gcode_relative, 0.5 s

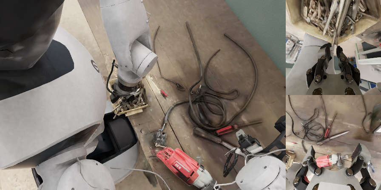R 460 -348 220, 55 14 -82, 26 -97 1, 120. L 157 -7 99, -35 -9 -93, 46 -88 -8, 15. Camera 145 -233 775, 14 30 -94, 91 -42 0

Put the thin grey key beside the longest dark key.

T2 G91 G1 X-18.5 Y-20.7 Z-5.3 A1.2 B1.7 C4.9 S14.6
